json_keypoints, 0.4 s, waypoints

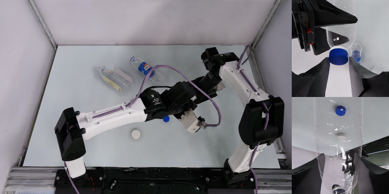R 293 -138 165, -2 36 -93, -87 -47 -16, 52. L 265 -104 228, 46 -52 -72, -43 57 -70, 29. Camera -175 16 959, 52 2 -86, 1 -100 -2
{"right": {"points": [296.0, -182.0, 276.8, 324.5, -121.5, 170.9, 262.1, -155.0, 159.3]}, "left": {"points": [209.5, -40.9, 313.4, 254.4, -89.6, 210.3, 275.8, -117.8, 244.8]}}

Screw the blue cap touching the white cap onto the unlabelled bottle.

{"right": {"points": [297.3, -182.2, 276.3, 310.2, -133.2, 166.4, 283.7, -147.6, 161.2]}, "left": {"points": [208.0, -38.4, 315.0, 252.3, -88.7, 213.1, 271.3, -113.8, 243.0]}}
